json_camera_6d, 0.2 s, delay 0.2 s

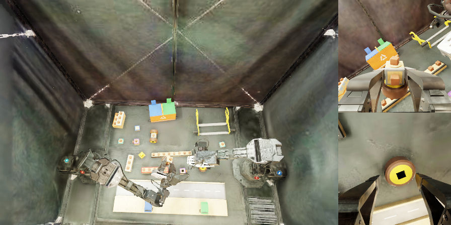R 195 320 1186, 20 44 88, 97 4 -24, 55. L -2 261 1088, 23 -81 55, 84 45 31, 31. Camera 1240, 0 -44 -90
{"right": {"position": [0.195, 0.320, 1.186], "rotation": [0.136, -0.897, 0.422, 0.971, 0.036, -0.238], "gripper": 0.055}, "left": {"position": [-0.002, 0.261, 1.088], "rotation": [0.499, -0.384, -0.777, 0.836, 0.451, 0.313], "gripper": 0.031}}

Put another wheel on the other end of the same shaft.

{"right": {"position": [0.205, 0.326, 1.194], "rotation": [0.137, -0.895, 0.425, 0.985, 0.077, -0.155], "gripper": 0.055}, "left": {"position": [-0.003, 0.262, 1.086], "rotation": [0.503, -0.361, -0.785, 0.830, 0.455, 0.323], "gripper": 0.000}}
